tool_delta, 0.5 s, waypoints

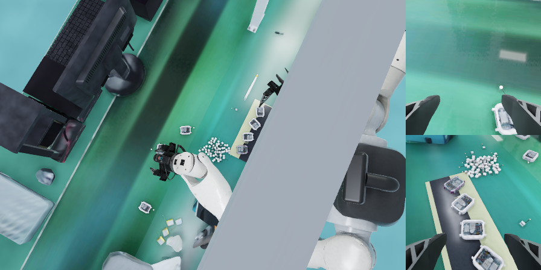R 260 1236 288, -53 70 -48, -67 0 74, 65. L -190 1285 94, -64 75 16, 26 1 97, 66. Camera 1336, 0 99 15, 100 0 0

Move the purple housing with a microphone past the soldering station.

R500500500500500500501 L473556485507497489501
